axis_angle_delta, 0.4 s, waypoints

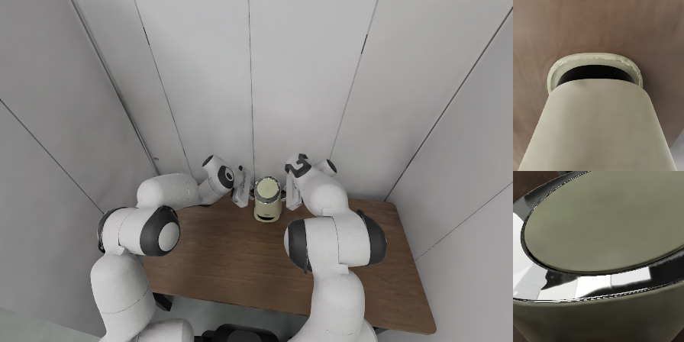R 590 -177 143, 7 63 -78, 100 -10 1, 31. L 603 -28 138, -5 -65 -76, 100 -8 1, 29. Camera -74 -61 1019, 69 1 -73, 0 -100 -1

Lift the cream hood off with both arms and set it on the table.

right position: -0.8 1.3 9.9; rotation: 0.57 0.43 0.70 1.4; gripper: 3.0
left position: -1.1 -0.7 10.5; rotation: 0.71 0.69 0.11 0.9; gripper: 3.0
